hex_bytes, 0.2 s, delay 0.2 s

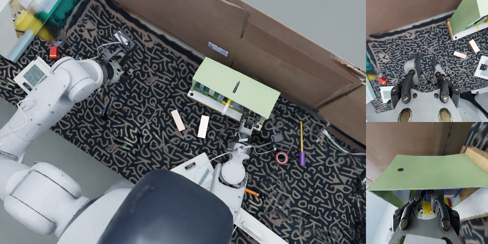R 242 1169 257, 35 1 94, 0 100 -1, 6. L -168 1054 357, 45 79 42, 68 0 -74, 21. Camera 1272, 0 99 17, 100 0 0

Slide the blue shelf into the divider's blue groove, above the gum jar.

7E28088078028047FEFFF800800800800800800D1A
